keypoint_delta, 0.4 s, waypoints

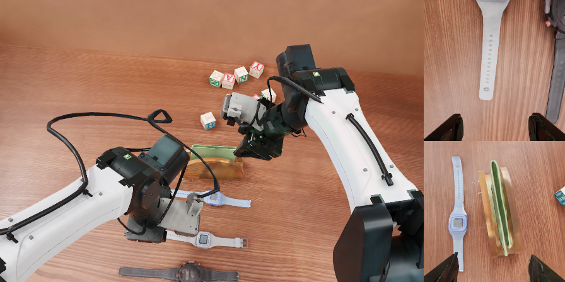R 73 634 366, -53 84 11, 21 1 98, 49. L -96 713 216, 6 100 0, -10 1 -99, 43. Camera 805, 2 87 50, 100 -2 0

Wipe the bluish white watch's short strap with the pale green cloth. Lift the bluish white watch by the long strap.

R480495520516507489501507482 L519500510482499501490501491
